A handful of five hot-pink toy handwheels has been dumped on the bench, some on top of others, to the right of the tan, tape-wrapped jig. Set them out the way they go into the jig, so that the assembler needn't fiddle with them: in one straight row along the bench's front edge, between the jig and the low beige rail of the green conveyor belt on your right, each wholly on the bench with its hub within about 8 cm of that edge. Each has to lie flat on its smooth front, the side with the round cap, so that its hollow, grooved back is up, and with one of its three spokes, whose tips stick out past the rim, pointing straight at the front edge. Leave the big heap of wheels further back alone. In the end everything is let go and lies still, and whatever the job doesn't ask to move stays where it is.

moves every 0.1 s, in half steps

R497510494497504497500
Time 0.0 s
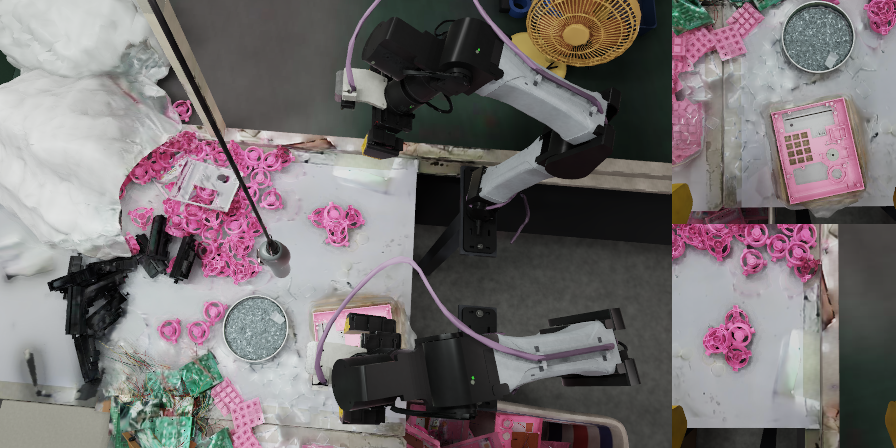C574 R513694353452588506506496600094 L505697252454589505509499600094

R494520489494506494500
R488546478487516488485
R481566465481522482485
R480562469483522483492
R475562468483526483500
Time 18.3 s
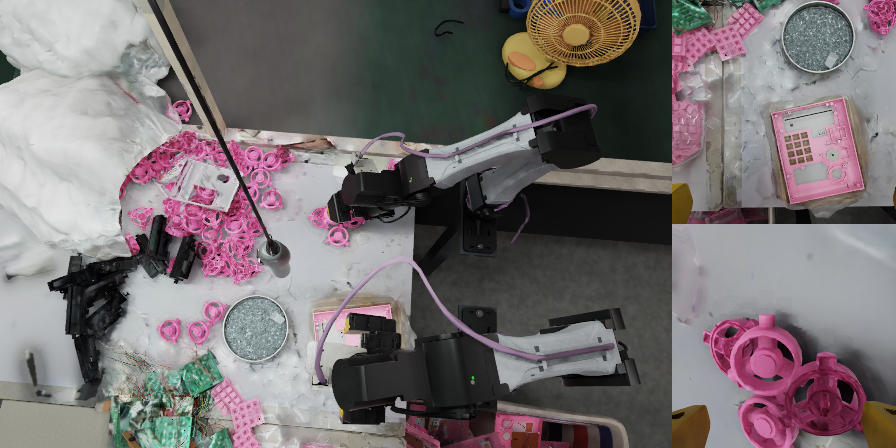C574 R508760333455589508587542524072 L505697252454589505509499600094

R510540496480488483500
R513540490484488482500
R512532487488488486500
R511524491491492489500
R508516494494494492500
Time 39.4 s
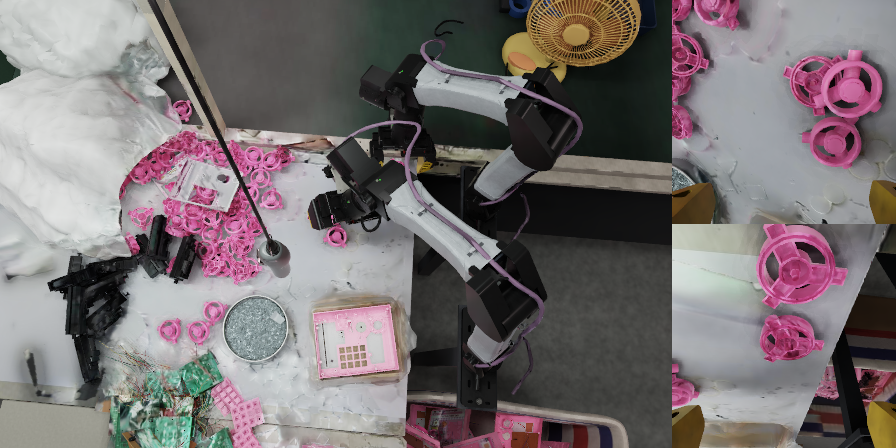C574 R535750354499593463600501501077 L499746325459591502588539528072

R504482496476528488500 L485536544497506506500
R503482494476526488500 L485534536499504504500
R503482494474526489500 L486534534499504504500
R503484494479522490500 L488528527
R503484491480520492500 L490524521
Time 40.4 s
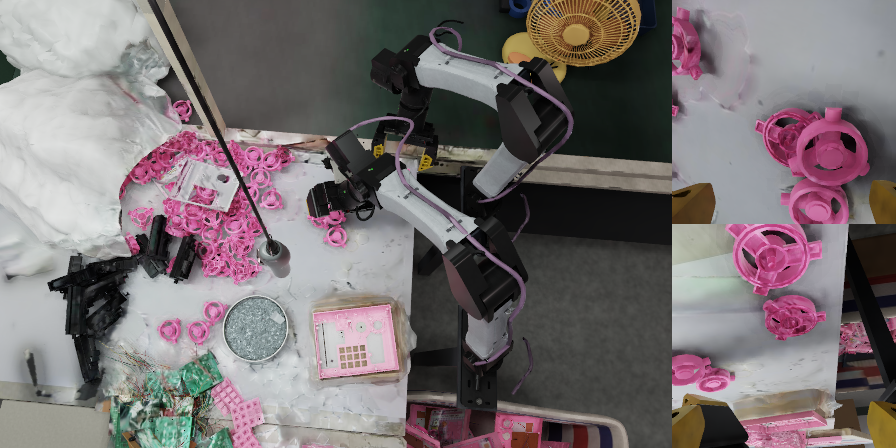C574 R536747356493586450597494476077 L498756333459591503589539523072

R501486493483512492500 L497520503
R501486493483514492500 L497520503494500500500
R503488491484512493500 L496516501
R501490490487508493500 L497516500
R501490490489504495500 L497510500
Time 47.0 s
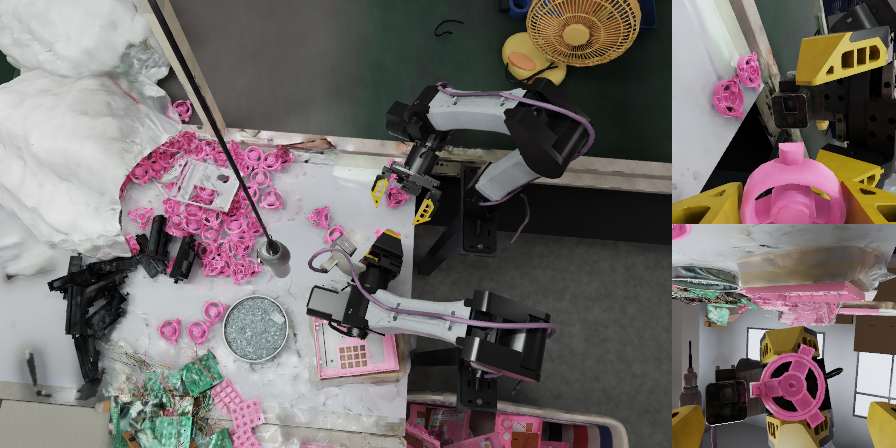C574 R530741323460535415591508460077 L526740314527529592528406522044

R475478457474494533500 L508468494529488470490
R481482465481490523500 L510472496522490477490
R484484471486488517500 L510476496518492481490
R487488471489486512500 L510480496515492484490
R485486475495488514500 L508482494514494486490
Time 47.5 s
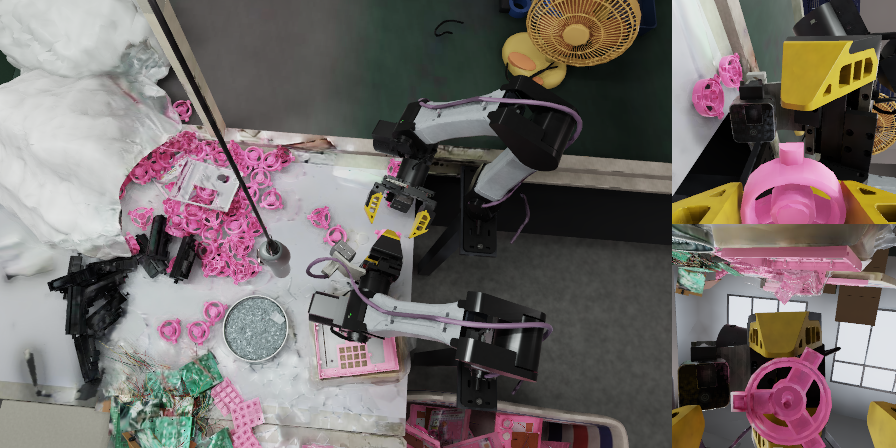C574 R528739316466523409594511468077 L527738313527522594519403517044

R488488483496492513500 L507482496513494490490
R488490486496492510500 L504480496514494491490
R488490486497492509500 L504480496513494493490
R491490486496492507500 L504480496513496493490
R494492494497498506500 L503482500511498500490
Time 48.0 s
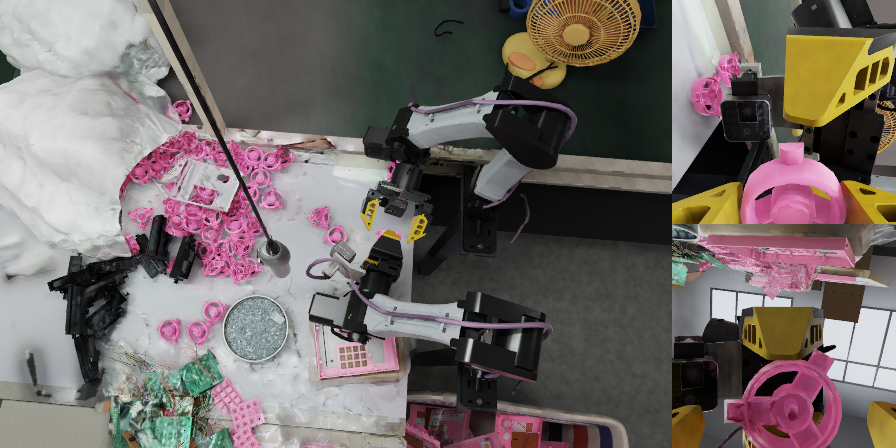C574 R527738313472522407596513474077 L527738313527521594517403517044

R494494503496502501500 L501482504510500507490
R496494504 L499482504510500507490
R496494501 L500482503511500505490
R497494500 L500482500510500504490
R497494500 L501482501510500501490
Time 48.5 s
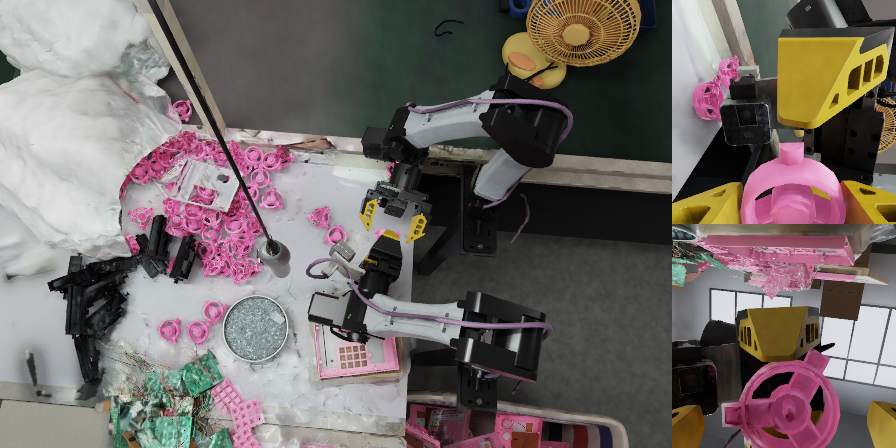C574 R526738313472521406596512474077 L526738314526521594521404516044

R497494500 L503482500508498500490
R497494500 L506486500508498497490
R497494500 L506486500508498497490
R497494500 L506486500508498497490
R499494501 L506486500508498497490
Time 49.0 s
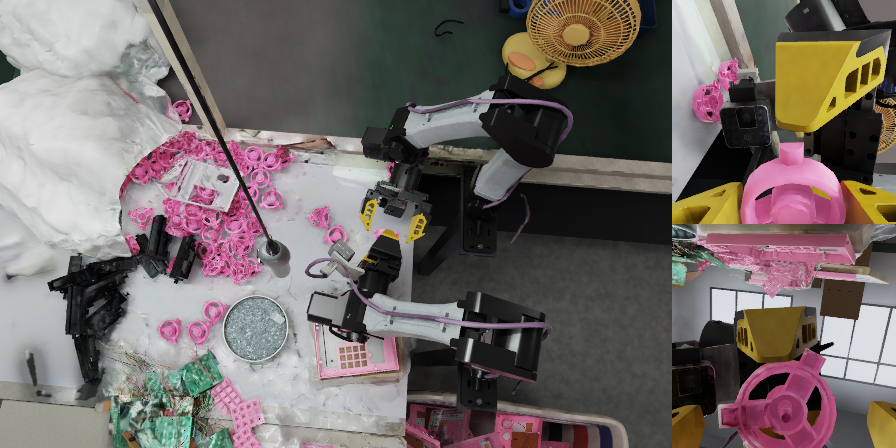C574 R526738313472521406596512474077 L526738314526522594522404516044

R499496501 L506486500508498497490
L506486500508498497490
L507486498508498497490
L507486498508498497490
L507486498508498497490
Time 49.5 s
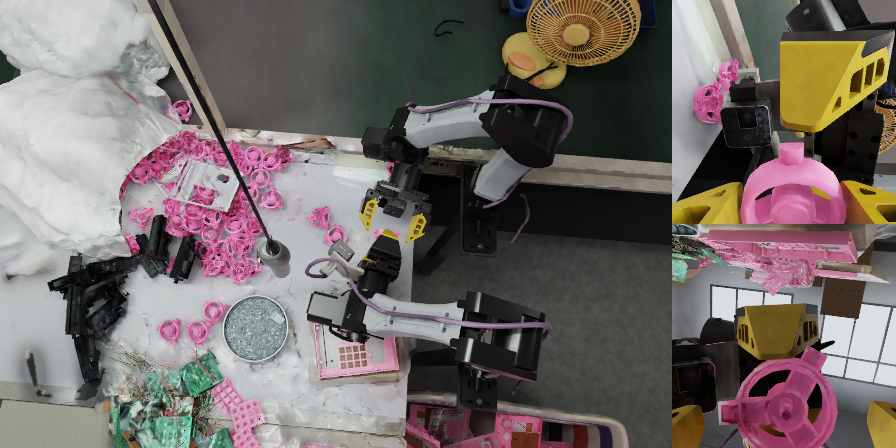C574 R526738313471520406596513474077 L526738314526522594522404516044

L508486500508498497490
L508486500508498497490
L508486500508500497490
L508486500508500497490
L510486498508498497490
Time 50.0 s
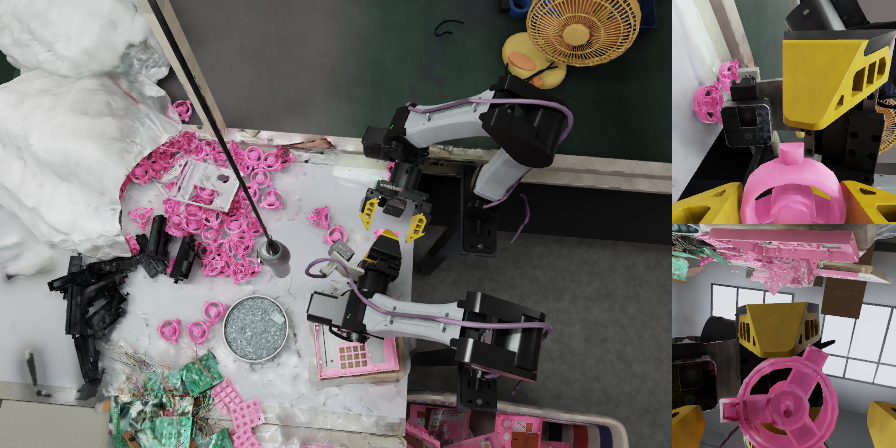C574 R526737313471520406595514473077 L526738314526522594522404516044

L507486498508498497490
L507486498508498497490
L508486500508498497490
L508486500508498497490
L508486500508498497490
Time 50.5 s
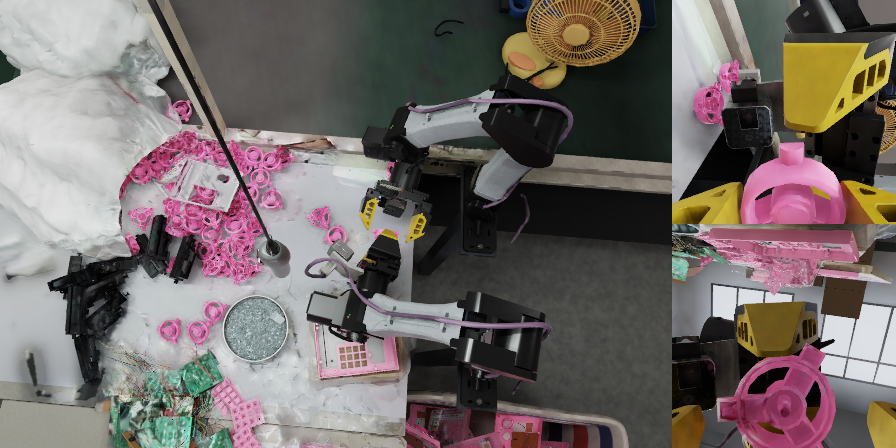C574 R526737313471520406595514473077 L525738314526522594522404516044

L510486498508498497490
L510486498508500497490
L510486498507500496490
R494504494500498503500 L504492499504500499490
R489506492497496506500 L497498500500500500490
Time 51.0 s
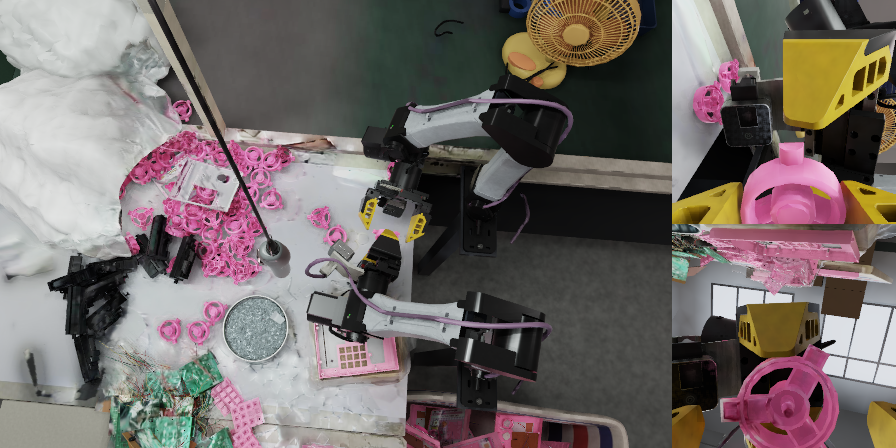C574 R526737313471519406595514473077 L525738314526522594522404516044

R486508489496496507500
R486510489494496506500
R490508490496496504466 L503494500
R494506494497498503466 L503492500
R497504494499498501482 L503492500
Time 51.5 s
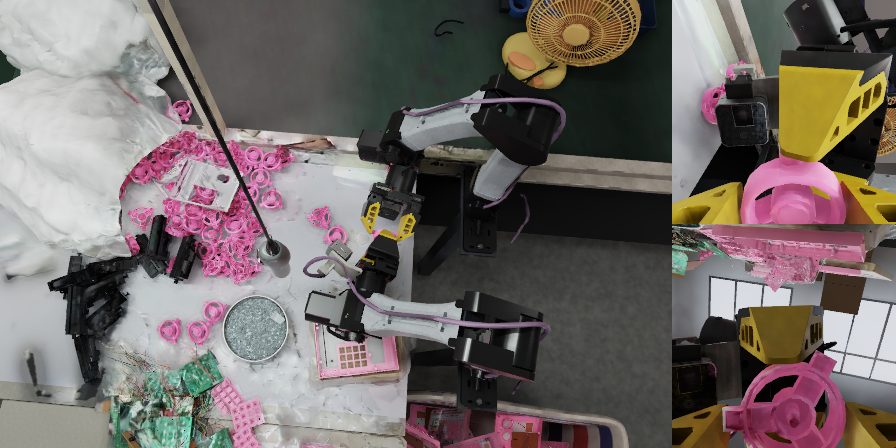C574 R524739312471517406595516474051 L525739314526524594523404518044

R497502497500498503493 L506492500
R499502496500498503493 L506492500
R499502496499498501493 L506492500
R497502497 L506492500506498497519
R499502496 L506492500506498497519
R499504501501500501490 L504492499506498497514
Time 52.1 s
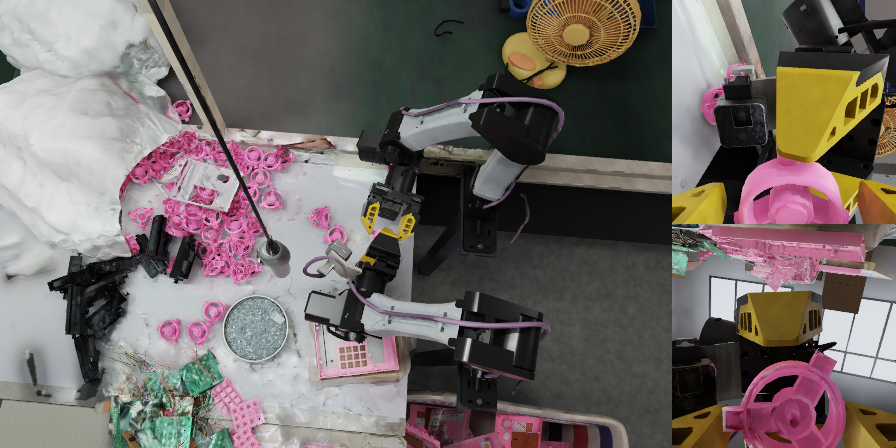C574 R524739312471516406595515474051 L524739314526524594523404518062

R500504508503504503490 L504492496506498497500
R503506517516502501490 L504490490506494497500
R508508524527502501490 L503488486504492499500
R513512524542492499490 L501486476501490499500
R515514522552486498490 L498484470499486501500
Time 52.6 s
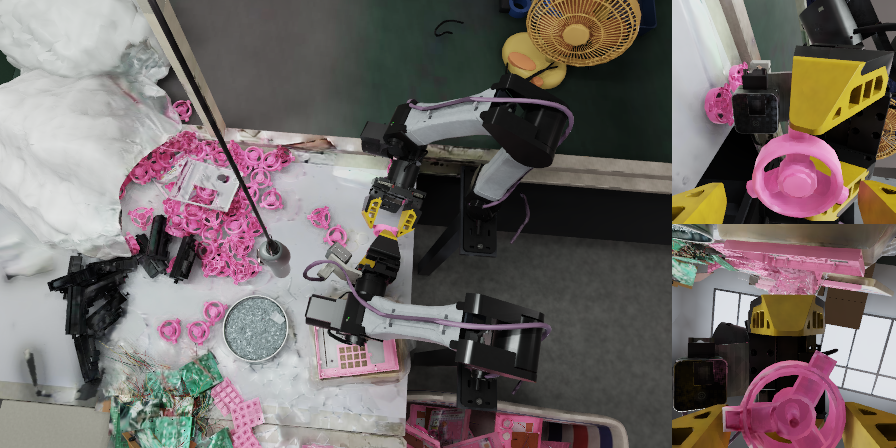C574 R524739316470526408595519474051 L524738312523524594522404519062

R513520521557480496490 L498482468493486502500
R517528522559478493490 L501486467489488503500
R520532522559476490490 L504490467482488502500
R520534522561474492490 L504494467477488500500
R520534519561472495490 L504494467475488500500
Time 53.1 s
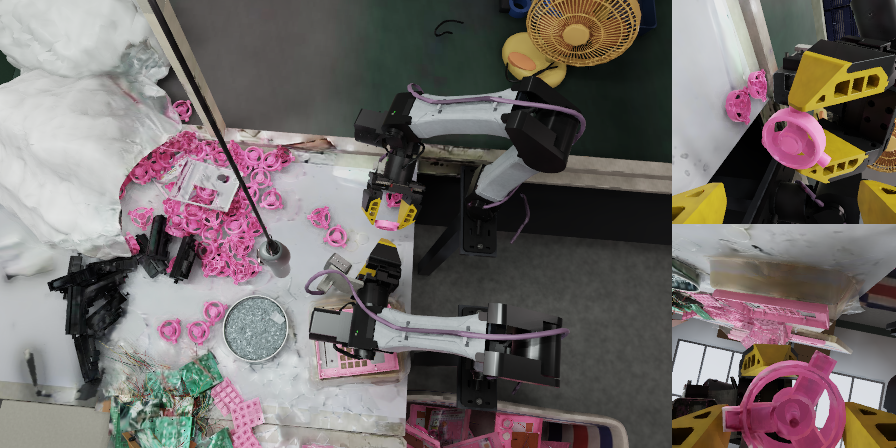C574 R526741319481553418597522493051 L523737307515533593524407529062

R520534522561470495490 L502496466475488500500
R517534525561472497490 L501496465475488500500
R515534528559472499490 L501494465475488500500
R512534528561470503490 L499492466473488502500
R509532528559470505490 L501492465473488502500
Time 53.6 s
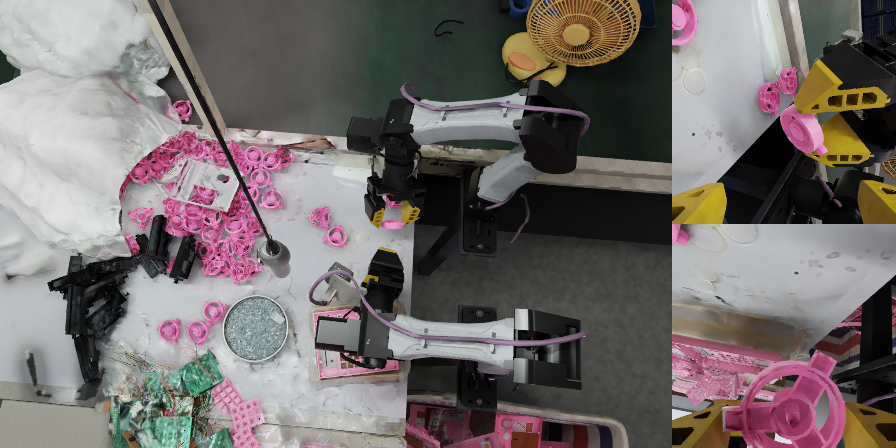C574 R529746321497576435597519518051 L522737301509548587524414545062

R506532531561470509490 L499492463473488502500
R502530532561472512490 L501494462473488502500
R496530535560472516490 L501494462473488502500
R492532534560472519490 L504494462472488503500
R489534534558472520490 L502494460473486505500
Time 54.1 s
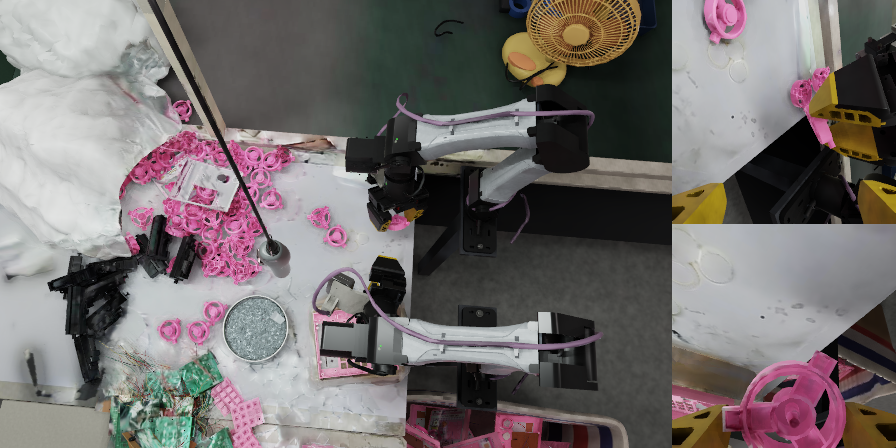C574 R531750323504592461590514542051 L522736295503562578523423560062

R491536533558472520490 L502494460473486505500
R491536536558474523490 L502494460473486505500
R488534536557474527490 L499494460472486503500
R484532534556474532490 L499492460473486505500
R478530532554474533490 L499492460473484505500
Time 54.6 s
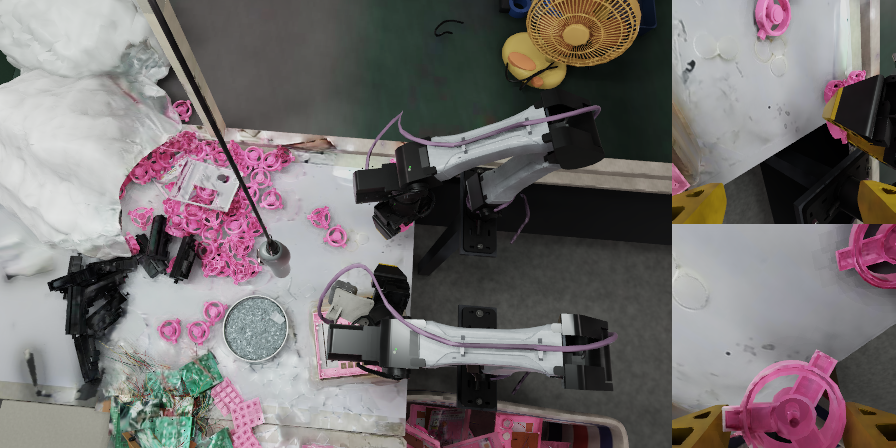C574 R534756324501599488577507564051 L522736289497574567521435573062

R474528530553474537490 L501494459473484505500
R471526530552476539490 L501494459473484505500
R468522527549476544490 L498492459475486506500
R464520526548478546490 L498492459475486506500
R461518523539484543490 L498492468480488506500
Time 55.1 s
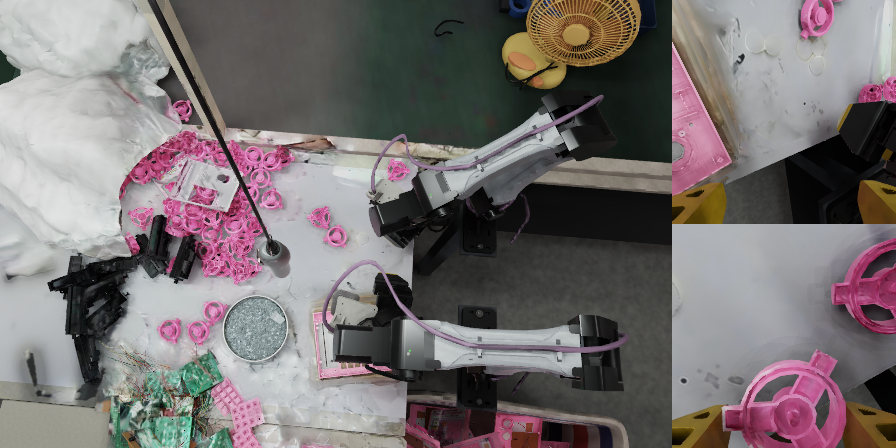C574 R536763326487599512561499579051 L522736283491583555518447583062

R458514521530492538490 L498494473485490505500
R458510518522498532490 L498494479487490504500
R459508513518500531490 L497492483490492504500
R463504509513500527490 L497490486494492506500
R469506509512502522490 L497488489494494506500
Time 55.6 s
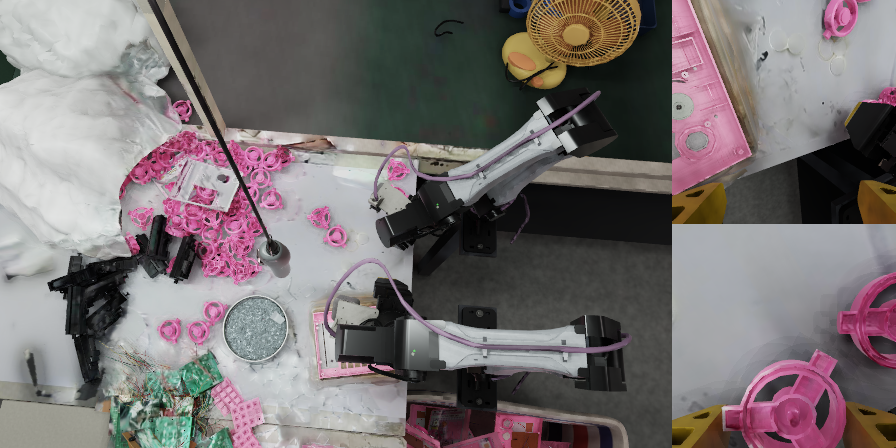C574 R535766327478596519557497582051 L522736280490587549515453587062

R470506508509502520490 L498490490497494506500
R472508509509504517490 L498490490497494506500
R473506508509504517490 L498490493497496506500
R473500508509502517490 L498490493499496504500
R476496508509504517490 L497490494499496504500
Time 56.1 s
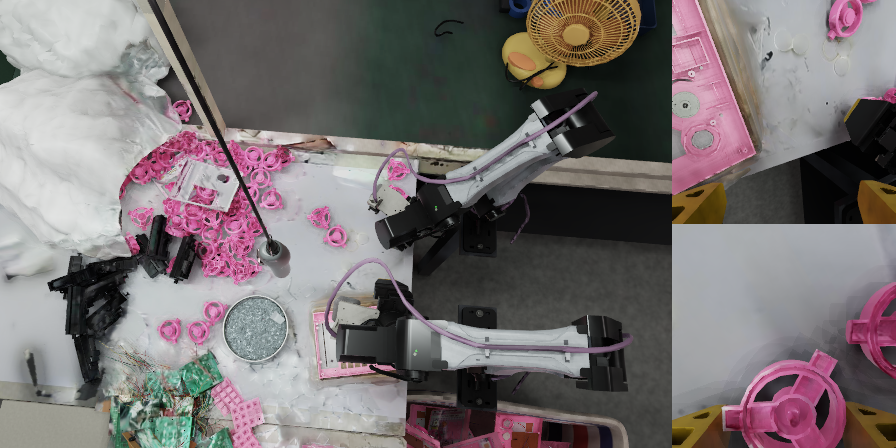C574 R534768327477595519557497582051 L522736280489587547515454588062

R476494508507504515490 L497490494499496504500
R478494509507504515490 L497490494500496506500
R478494509507504515490 L499490496500496506500
R479496507507504515490 L499490496500496506500
R479494507507504515490 L499490496500496506500
R479496507507504515490 L499492496
R478494509507504515490 L499492496
R478494509507504515490 L499494496
R479494507507504515490 L499496496
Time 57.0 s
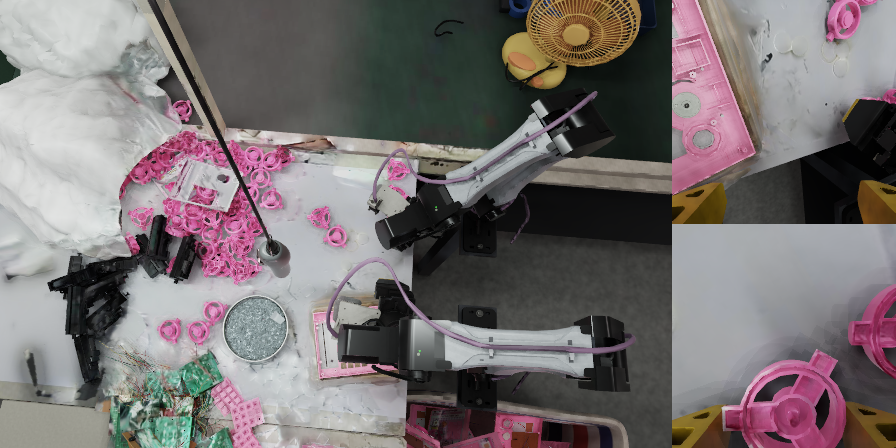C574 R534768327476595519557497582051 L522735280488587547515455588062

R480494509509504514490 L499496496
R479494507509504514490 L499498496
R479494507507504515490
R478494509507504515490
R479494510509504514490
R479494510507504515490
R479494510509504514490
R479494510509504514490
R478494509507504515490
R478494509507504515490
R478494509507504515490
R480494509509504514490
R479494510509504514490
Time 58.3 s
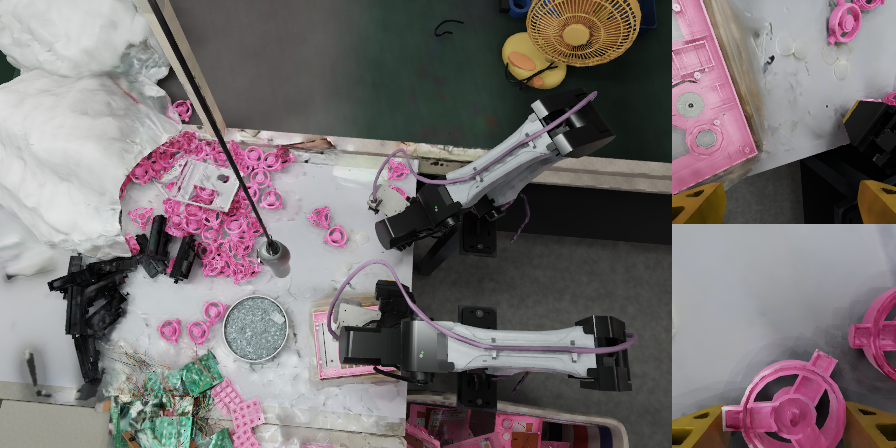C574 R533768327475595520557498582051 L522735279486587547515455588062

R482494507507504513490
R483496506506502511490
R485496507506502511490
R486496506506502511490
R486496506504502510490
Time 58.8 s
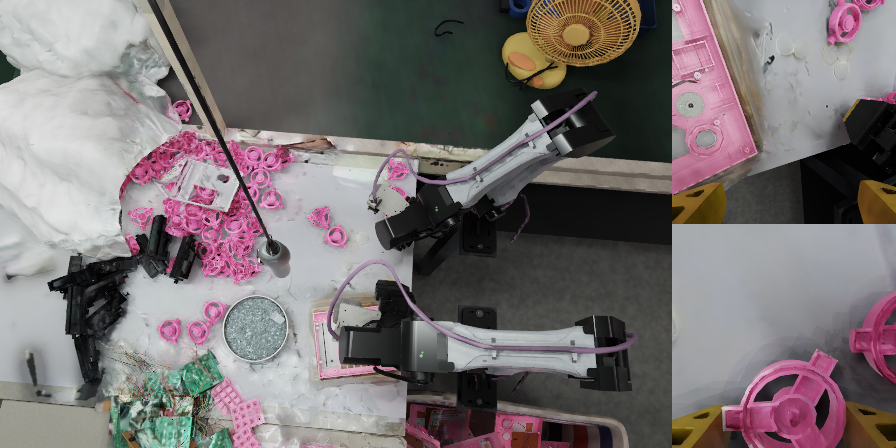C574 R533768328474594521557498582051 L522735279486587547515455588062

R486494506504502510490
R486494506504502510490
R490498510511504508490
R497500514517504505490
R499504516521504504490
R499504518523504502504
R496502518518506504490
R493500516514506505493
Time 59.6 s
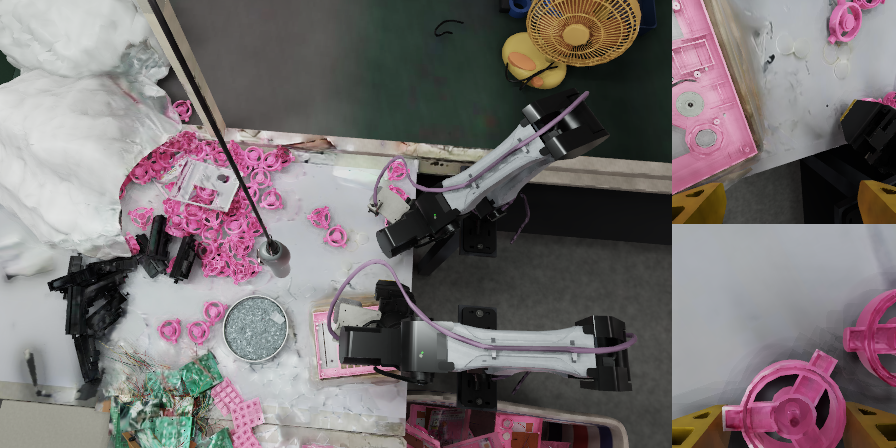C574 R533769328475593527557491582051 L522735279487587547514455588062

R492494511509504508493
R489488509506504511493
R489490509506504511518
R489490509506504511518
R489492509506504508513
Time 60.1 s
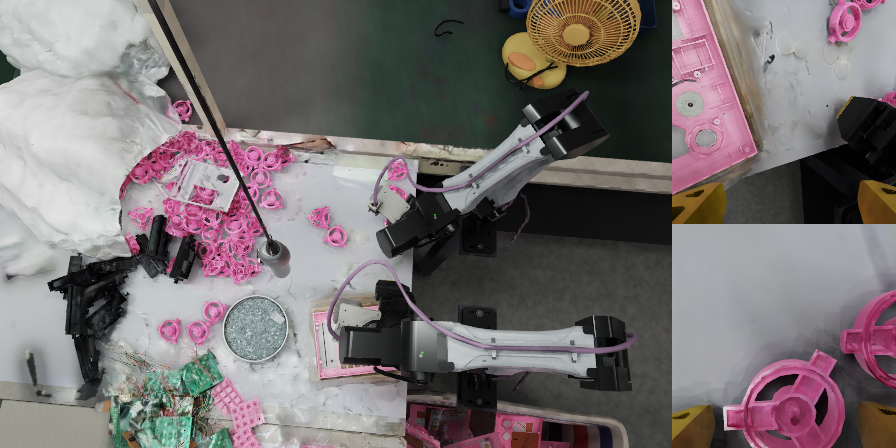C574 R533769328474593528557492581068 L522735279487587547514455588062

R489492509506502508500
R489492509506502508500
R490492507506502508500
R490492507506502508500
R490492507506502508500
R489482509506502508500
R489472509506502508500
R487450507503508508511
R482430505499514510511
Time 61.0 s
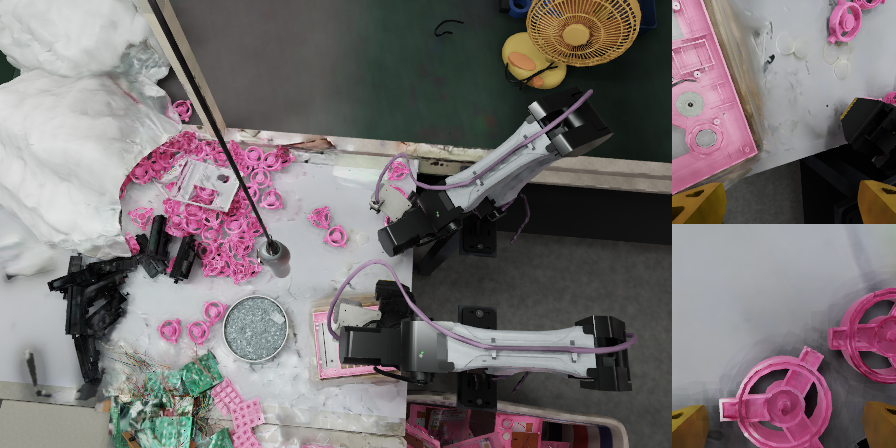C574 R533766329474592528558492581076 L522735279487587547514455588062

R466424503495528511507
R459432508493538510500
R449448512492548506500
R442458511489550503500
R428466508486552503500
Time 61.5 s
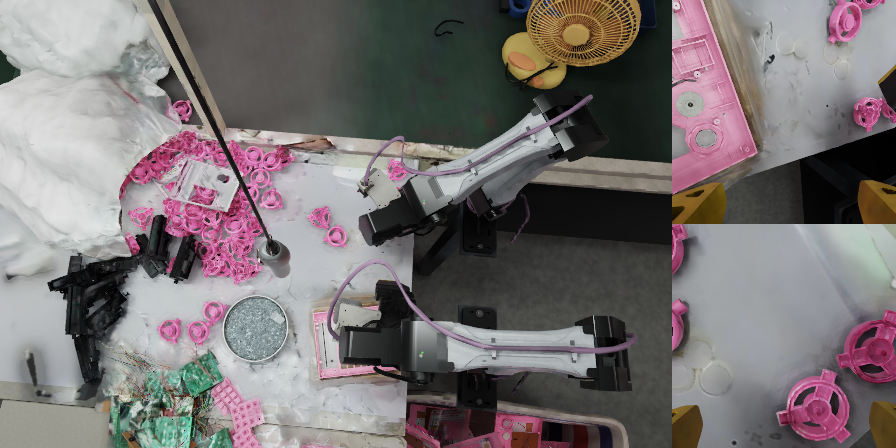C574 R524754330477593529576499565079 L522735279487587547514455588062

R417470506485552507500
R436480503487538507500
R436486503489536506500
R431486503489536506500
R428486503490534507500
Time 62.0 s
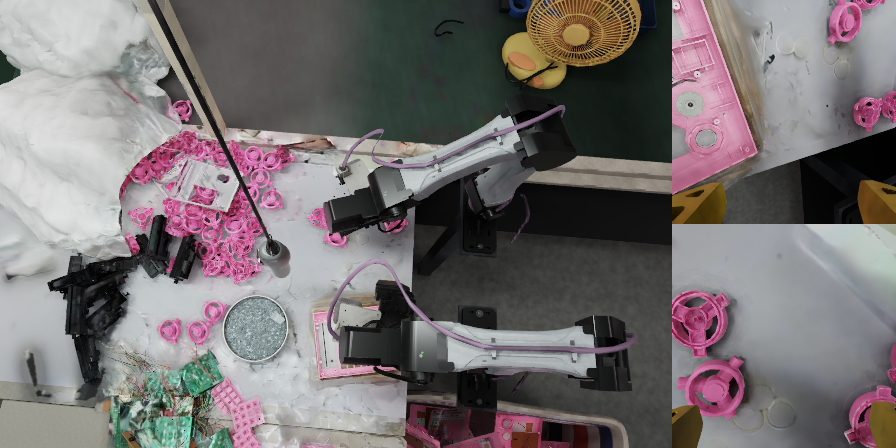C574 R511751331482595527590504544079 L522735279487587547514455588062

R419490503489536509500
R417496506487540510500
R425498506489536509500
R428506506487538507500
R435510504487536507500
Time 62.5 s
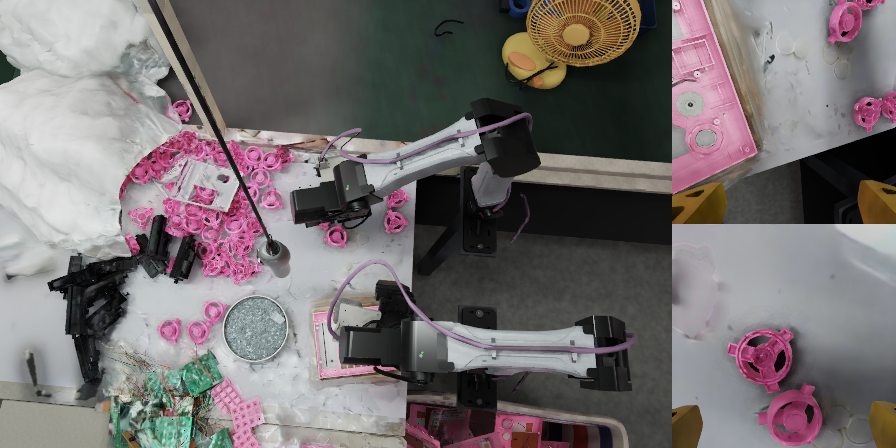C574 R497751332485596524597509524079 L522735279487587547514455588062

R436512503487534507500
R452522504489532506500
R466524501490526504500
R473526502493524504500
R473522502494520506500
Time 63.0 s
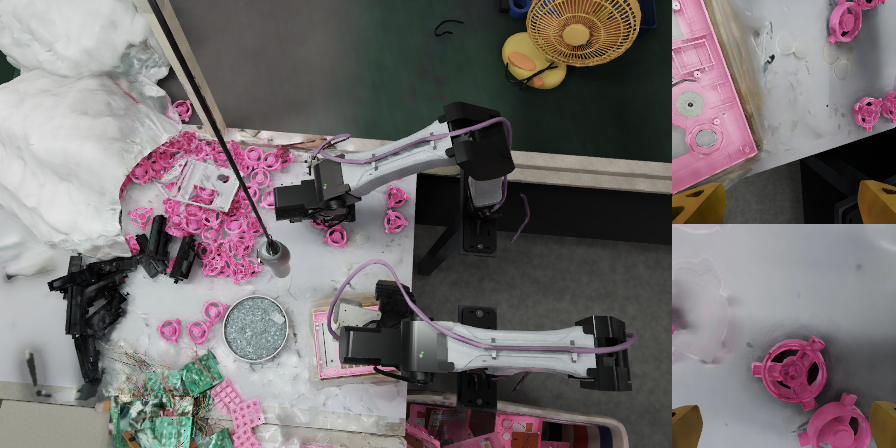C574 R492756332489597521599510507079 L522735279487587547514455588062

R473516502494516506500
R476514502497512506500
R479516502497510503500
R482518502499508501500
R483516503499508501500
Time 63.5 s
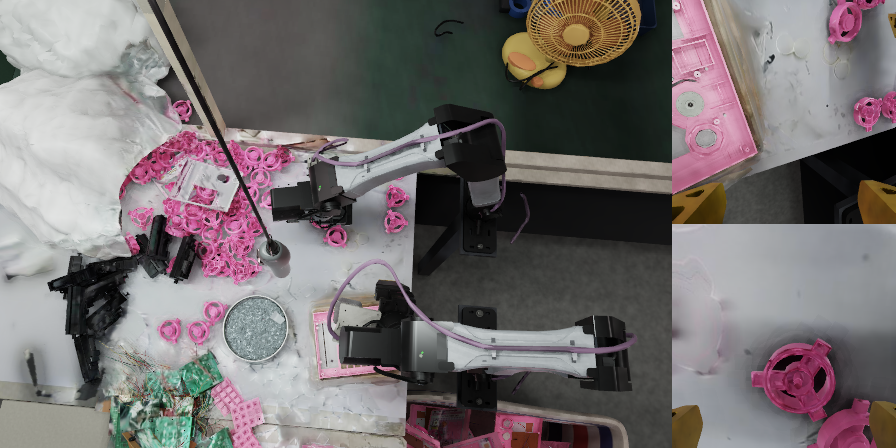C574 R491760332491598520600509502079 L522735279487587547514455588062

R483510503500506503500
R483504503501506504500
R483502503501504504500
R483502503
R483502503
R483502503
R483502503
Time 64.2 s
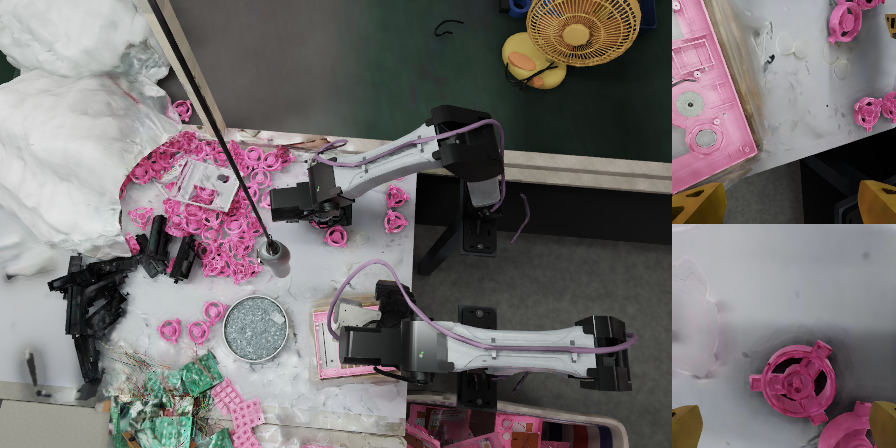C574 R491760332491598520600509501079 L522735279487587547514455588062

R483502503
R486500503
R493500504
R496498504
R497500506
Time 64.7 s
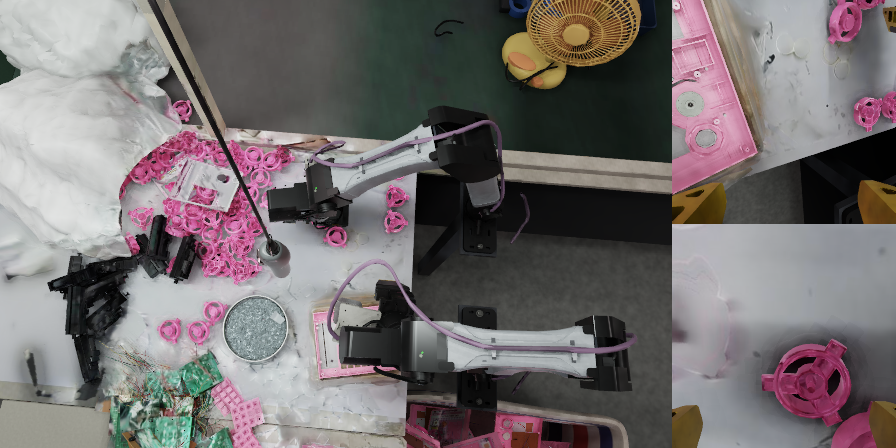C574 R489761332490598519599510500079 L522735279487587547514455588062

R499500504
R499500504
R500500506
R500500506
R500500506
R500500506
R500500506
R500500506
R500500503
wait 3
R504512496497500497500
R507522490494500492500
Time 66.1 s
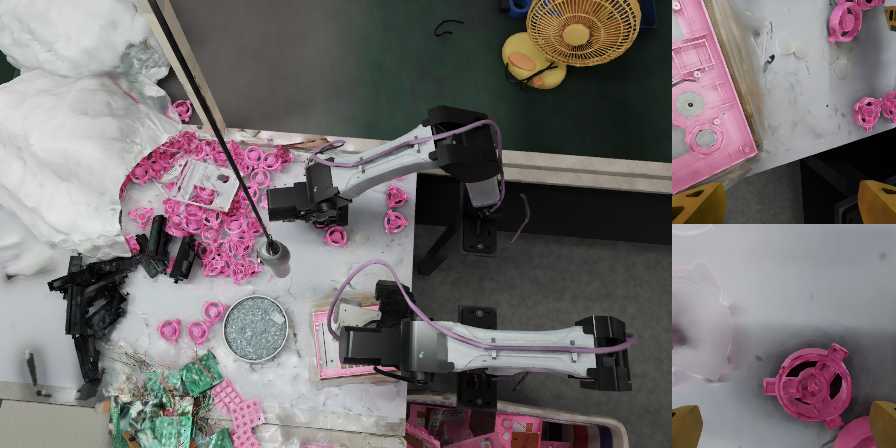C574 R489761333490597520599510500079 L522735279487587547514455588062

R513538490494500486500
R517550488494500483500 L500500497499498499500
R515544490495500485500 L499500496
R514534491496500487500 L500500494
R511524491496500490500 L500498492499496499500
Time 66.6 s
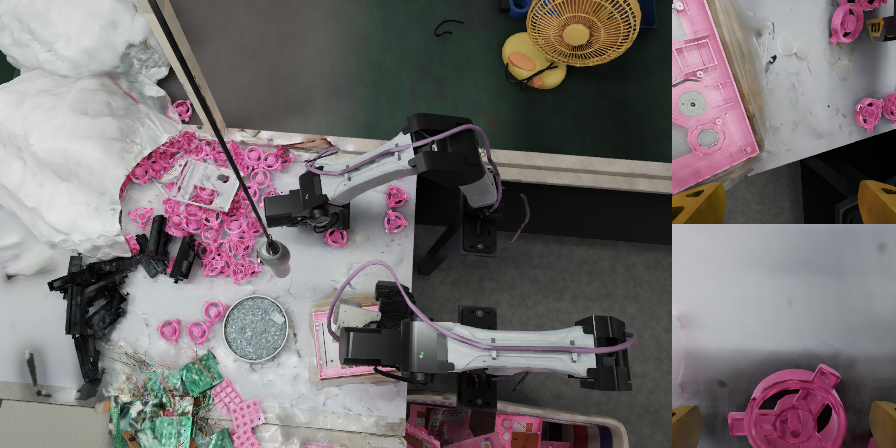C574 R491769332499598521600501499079 L522735279486587547514455588062

R508520491494500492500 L500498492499494499500
R508516491494498494500 L500498489
R508514491494500494500 L500498489500494500500
R508514491494500494464 L500498486500494500500
R508512491494500494464 L501498487499494499500
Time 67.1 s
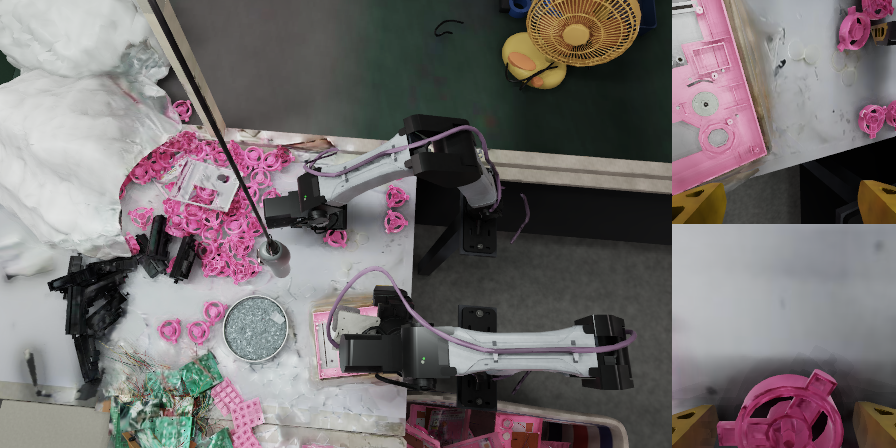C574 R492770332501598521600499499058 L521735276484587546510455589062

R506512491496500496480 L501500487499494499500
R503512491494500497493 L503500486499494499500
R500502492494500500493 L501500484499492499500
R496492490493500504493 L503500483499492499500
R496484490493500504490 L503502483499492499500
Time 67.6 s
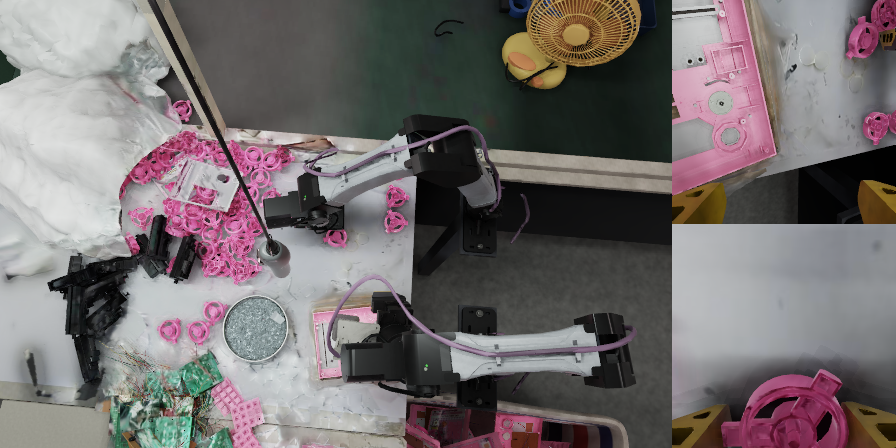C574 R492770332502598521600499499051 L520734273481588544506456590062

R497476489493500504490 L504502484497492497500
R501452487494494503490 L504502484497492497500
R505428483494488503490 L504502484497492497500
R526410475496474504490 L503502483497492497500
R549404467497462503490 L503502483499492499500
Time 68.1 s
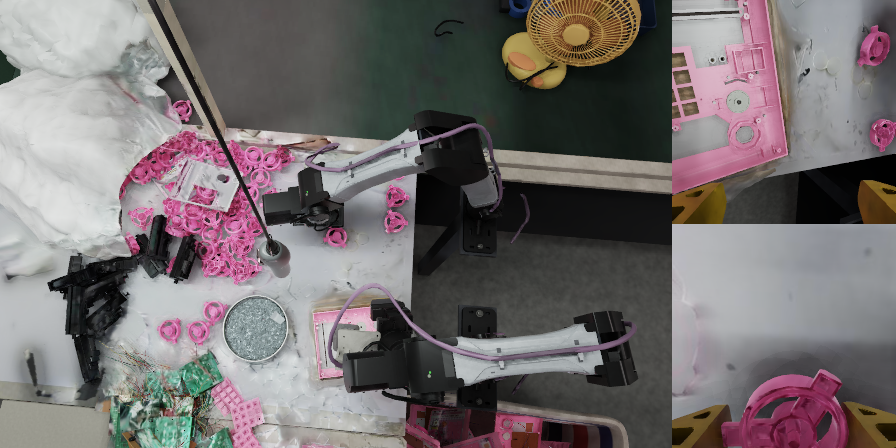C574 R492762332497598520600502503051 L520735270479588542501457590062

R550430471497466500490 L504502487
R572458466500460494490 L503502489499494499500
R584478467500456492490 L504500490
R580486469500458492490 L503502491
R577480463500454497490 L504502490497496497500
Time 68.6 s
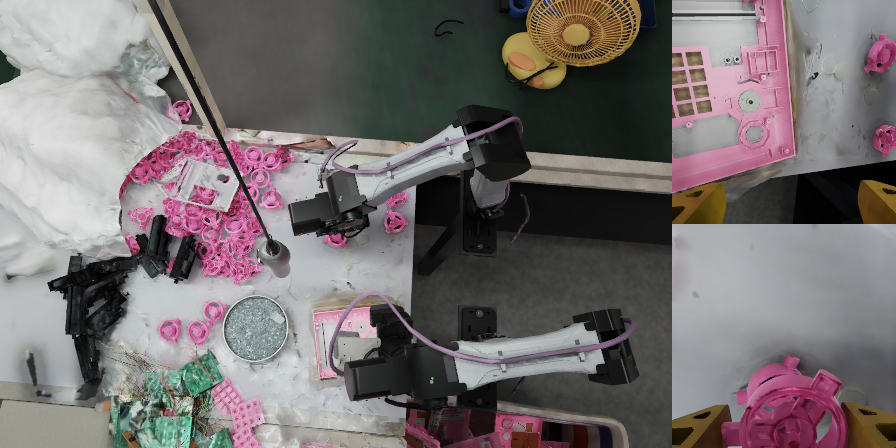C574 R503755326493598519597502525051 L520735268477588541497457590062

R577482460500452500490 L503502489499496499500
R569490466501458499490 L503500491
R569496466500456500490 L503500491499496499500
R570502468501452501490 L503500491499496499500
R559504476500460500490 L504500493
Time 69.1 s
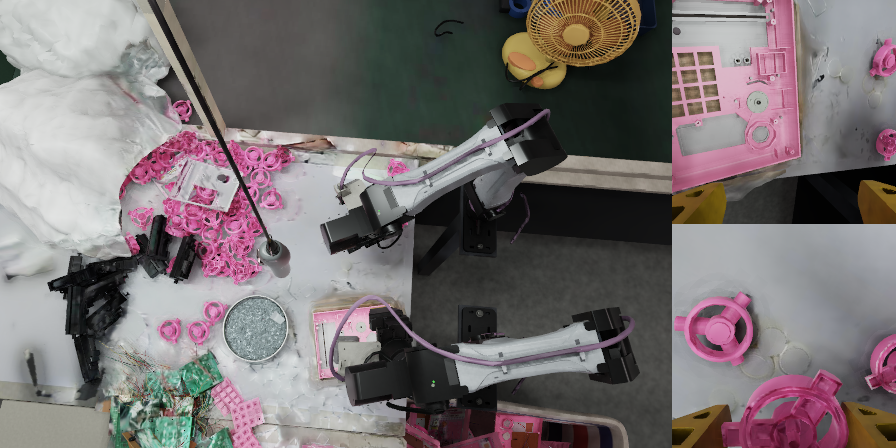C574 R516754319490598518587500549051 L520735266476589540495458591062

R556506474500456503490 L503500491
R555512472500452503490 L504500493499496499500
R565528471503446503490 L503502491
R556532471501446504490 L503502494
R535526478500458506490 L503502494
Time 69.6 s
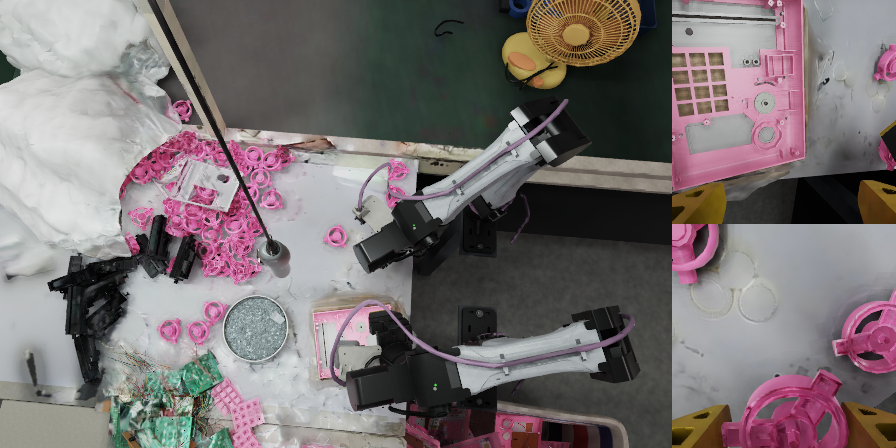C574 R527759315486598516570499571051 L520735265475589539493458591062

R518526487500468506490 L503502497
R508524489499476507490 L503502497
R506526491497480506490 L504502499500500497500
R506524491499482504490 L504502499
R506520491499484504490 L504502499
